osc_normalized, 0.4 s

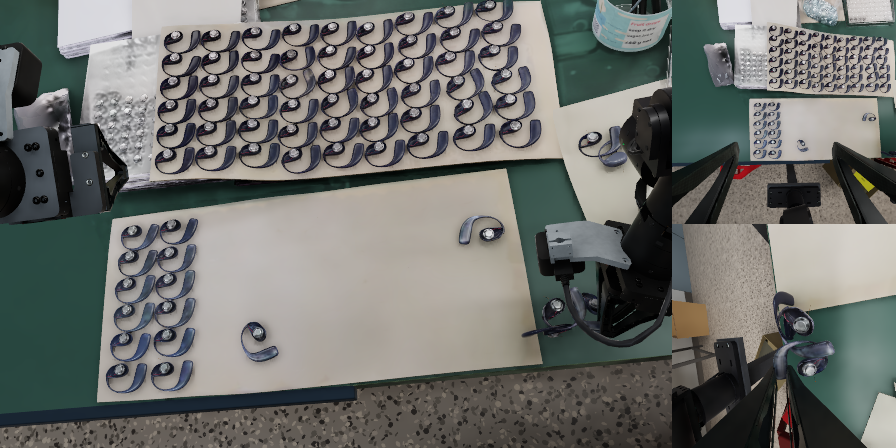R 164 -183 64, -43 33 -84, 87 -9 -48, 14. L 271 292 311, 47 -2 -88, -1 -100 2, 98. Camera 7 -22 732, 41 16 -90, -4 -98 -20

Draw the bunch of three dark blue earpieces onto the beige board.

[0.020, 0.155, -0.038, -0.056, -0.044, 0.193, 0.80, 0.000, 0.000, 0.000, 0.000, 0.000, 0.000, -1.00]
